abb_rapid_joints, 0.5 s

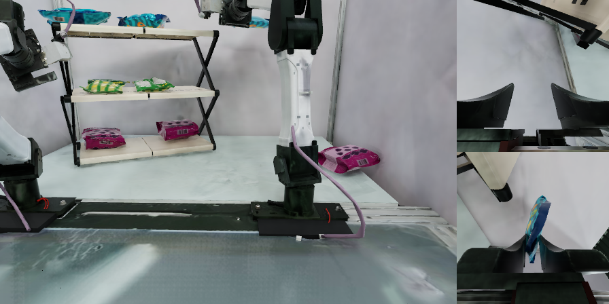R joints 20 99 112 -19 5 -86, 510 -174 472, 96 26 -9, 10 -5 99, 27. L joints 20 35 46 -28 -1 70, 231 433 304, 89 37 -27, -10 -41 -91, 84. Camera -605 -178 324, 96 4 -28, 4 -100 0
T_ROB_R: MoveAbsJ [20.1,98.6,111.7,-18.8,5.3,-85.5], vmax, fine, tool0;
T_ROB_R: g_MoveTo 26.9;
T_ROB_L: MoveAbsJ [19.9,34.5,46.2,-28.0,-1.4,69.6], vmax, fine, tool0;
T_ROB_L: g_MoveTo 84.2;

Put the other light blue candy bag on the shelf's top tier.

T_ROB_R: MoveAbsJ [35.4,113.2,141.2,-25.5,3.4,-92.5], vmax, fine, tool0;
T_ROB_R: g_MoveTo 0.0;
